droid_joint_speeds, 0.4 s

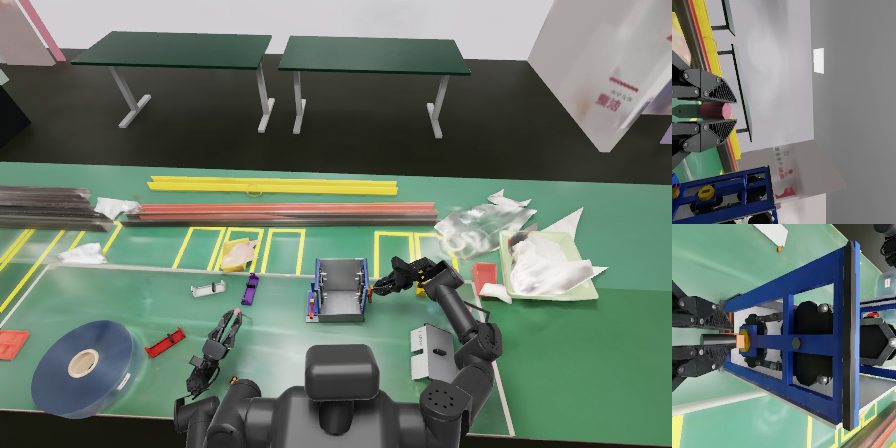R joints -54 -42 54 -67 -19 6 76, 538 -151 150, -4 71 -71, 100 6 0, 18. L joints 33 20 23 -100 33 -36 -41, 361 375 244, 90 -36 26, -33 -93 -16, 22. Camera -105 0 1324, 64 2 -77, 4 -100 1

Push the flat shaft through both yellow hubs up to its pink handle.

[0.00, 0.00, 0.00, 0.00, 0.00, 0.00, 0.00, 0.91, -0.10, -0.06, -0.24, -0.01, 0.48, 0.20, 0.10, 0.92]
